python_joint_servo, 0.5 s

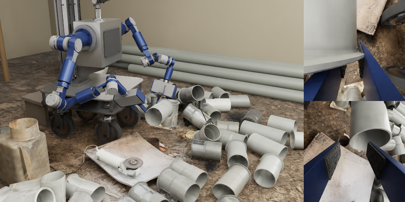R joints -92 55 92 -121 68 84 -71, 371 -217 310, 28 61 -75, 95 -4 32, 44. L joints -126 -104 145 -65 -43 86 36, 396 -3 250, -19 -36 -91, -98 7 18, 14. Camera 999 -1733 967, -33 88 -34, 94 35 0
right.servo_j([-1.611, 0.968, 1.606, -2.118, 1.192, 1.471, -1.237])
right.gripper.move(0.044)
left.servo_j([-2.197, -1.817, 2.526, -1.141, -0.744, 1.500, 0.626])
left.gripper.move(0.014)

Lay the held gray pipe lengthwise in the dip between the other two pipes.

right.servo_j([-1.588, 1.150, 1.417, -1.867, 1.020, 1.294, -1.408])
right.gripper.move(0.043)
left.gripper.move(0.000)
